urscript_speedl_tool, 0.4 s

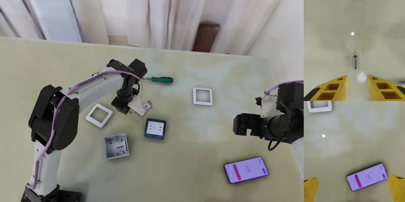R 338 600 224, 5 94 33, 99 0 -13, 92. L -85 759 370, -1 100 0, -48 -1 -88, 24. Camera 804, 2 88 47, 100 -2 0

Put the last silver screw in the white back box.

speedl(in_tool([0.000, 0.000, 0.000, 0.00, 0.00, 0.00]), a=5) # right
rq_move(2) # right
speedl(in_tool([0.000, -0.003, 0.003, 0.00, 0.00, 0.00]), a=5) # left
rq_move(195) # left
